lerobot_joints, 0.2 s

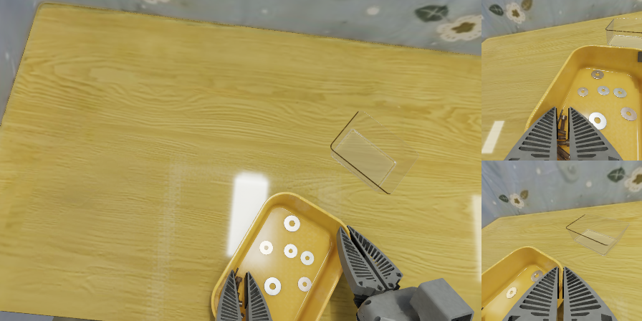R joints -124 2 -5 -157 5 -49 5, 376 -127 59, 81 22 -54, 12 -97 -23, 7. L joints 113 11 43 -155 4 66 40, 313 53 29, 74 0 -68, -15 -98 -16, 19. Camera 341 87 655, 28 -7 -96, -5 -100 6
{"right_j1.pos": -123.9, "right_j2.pos": 1.9, "right_j3.pos": -5.0, "right_j4.pos": -157.5, "right_j5.pos": 5.3, "right_j6.pos": -48.7, "right_j7.pos": 5.2, "right_grip.pos": 6, "left_j1.pos": 113.0, "left_j2.pos": 10.5, "left_j3.pos": 43.2, "left_j4.pos": -154.5, "left_j5.pos": 3.8, "left_j6.pos": 65.7, "left_j7.pos": 39.9, "left_grip.pos": 16}

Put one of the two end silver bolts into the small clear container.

{"right_j1.pos": -123.9, "right_j2.pos": 1.9, "right_j3.pos": -5.0, "right_j4.pos": -157.5, "right_j5.pos": 5.3, "right_j6.pos": -48.7, "right_j7.pos": 5.2, "right_grip.pos": 2, "left_j1.pos": 112.5, "left_j2.pos": 9.7, "left_j3.pos": 42.7, "left_j4.pos": -154.1, "left_j5.pos": 3.3, "left_j6.pos": 66.9, "left_j7.pos": 39.5, "left_grip.pos": 16}
